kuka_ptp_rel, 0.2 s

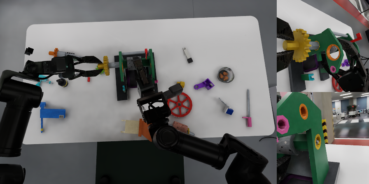R joints -29 -25 71 -106 -129 -52 -11, 540 11 124, 90 31 -32, -32 -2 -95, 73. L joints -31 39 -27 -76 7 -5 -68, 524 153 124, 19 -81 -56, -97 -6 -24, 22. Camera 284 -8 867, 17 1 -99, -3 -100 -1

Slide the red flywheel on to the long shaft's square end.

R: PTP_REL {A1 1.60, A2 -2.53, A3 1.08, A4 -5.10, A5 2.25, A6 -2.59, A7 -1.45}
R: GRIP(73.5)
L: GRIP(8.2)
